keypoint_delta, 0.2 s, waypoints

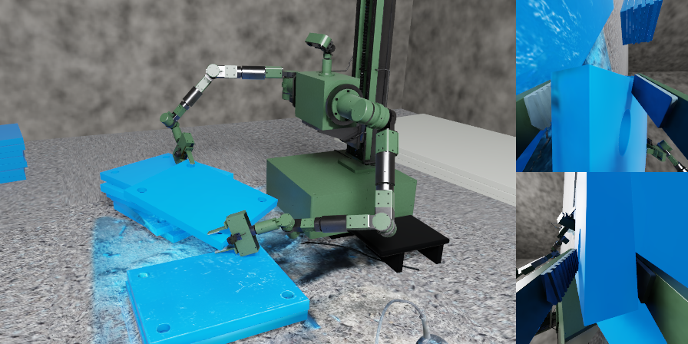R -325 713 2037, 36 51 -78, -45 83 33, 53. L -160 822 1499, -92 37 14, -35 -92 16, 70. Camera 965, 0 34 94, 100 0 0

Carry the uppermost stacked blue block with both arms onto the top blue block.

R500492500480532513518463485 L498498505514539491486462506
